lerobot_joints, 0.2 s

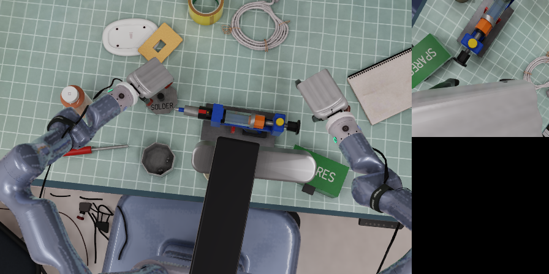R joints 54 -50 13 -102 -52 28 -30, 473 -194 201, 3 20 -98, 82 55 14, 70, tips -14 49 150, -28 132 147, -27 76 81, -46 82 80, -64 89 75. L joints -57 -83 -6 -64 92 28 -3, 483 177 69, -16 -21 -97, 79 -62 0, 45, tips 14 61 145, 28 122 143, 26 80 79, 43 82 74, 61 89 69. Camera 141 7 1386, 18 2 -98, 13 -99 0
{"right_j1.pos": 54.0, "right_j2.pos": -50.4, "right_j3.pos": 13.2, "right_j4.pos": -101.7, "right_j5.pos": -52.1, "right_j6.pos": 27.9, "right_j7.pos": -30.4, "right_grip.pos": 68, "right_thumb_x.pos": -13.6, "right_thumb_y.pos": 49.1, "right_thumb_z.pos": 149.9, "right_index_x.pos": -27.6, "right_index_y.pos": 131.7, "right_index_z.pos": 147.4, "right_middle_x.pos": -27.2, "right_middle_y.pos": 76.3, "right_middle_z.pos": 81.2, "right_ring_x.pos": -45.8, "right_ring_y.pos": 82.5, "right_ring_z.pos": 79.5, "right_little_x.pos": -63.5, "right_little_y.pos": 88.9, "right_little_z.pos": 74.9, "left_j1.pos": -57.0, "left_j2.pos": -83.0, "left_j3.pos": -6.0, "left_j4.pos": -64.0, "left_j5.pos": 92.0, "left_j6.pos": 28.1, "left_j7.pos": -3.3, "left_grip.pos": 45, "left_thumb_x.pos": 13.5, "left_thumb_y.pos": 61.0, "left_thumb_z.pos": 144.7, "left_index_x.pos": 28.3, "left_index_y.pos": 122.3, "left_index_z.pos": 142.8, "left_middle_x.pos": 26.0, "left_middle_y.pos": 79.6, "left_middle_z.pos": 78.9, "left_ring_x.pos": 43.3, "left_ring_y.pos": 81.6, "left_ring_z.pos": 74.3, "left_little_x.pos": 61.2, "left_little_y.pos": 89.2, "left_little_z.pos": 69.3}

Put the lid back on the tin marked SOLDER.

{"right_j1.pos": 54.0, "right_j2.pos": -50.4, "right_j3.pos": 13.2, "right_j4.pos": -101.7, "right_j5.pos": -52.1, "right_j6.pos": 27.9, "right_j7.pos": -30.4, "right_grip.pos": 66, "right_thumb_x.pos": -13.6, "right_thumb_y.pos": 48.3, "right_thumb_z.pos": 150.0, "right_index_x.pos": -27.6, "right_index_y.pos": 132.4, "right_index_z.pos": 147.4, "right_middle_x.pos": -27.2, "right_middle_y.pos": 76.3, "right_middle_z.pos": 81.2, "right_ring_x.pos": -45.8, "right_ring_y.pos": 82.5, "right_ring_z.pos": 79.5, "right_little_x.pos": -63.5, "right_little_y.pos": 88.9, "right_little_z.pos": 74.8, "left_j1.pos": -57.1, "left_j2.pos": -83.2, "left_j3.pos": -6.2, "left_j4.pos": -63.9, "left_j5.pos": 91.7, "left_j6.pos": 28.0, "left_j7.pos": -3.1, "left_grip.pos": 44, "left_thumb_x.pos": 13.5, "left_thumb_y.pos": 61.0, "left_thumb_z.pos": 144.7, "left_index_x.pos": 28.3, "left_index_y.pos": 122.3, "left_index_z.pos": 142.8, "left_middle_x.pos": 26.0, "left_middle_y.pos": 79.6, "left_middle_z.pos": 78.9, "left_ring_x.pos": 43.3, "left_ring_y.pos": 81.6, "left_ring_z.pos": 74.3, "left_little_x.pos": 61.2, "left_little_y.pos": 89.2, "left_little_z.pos": 69.3}
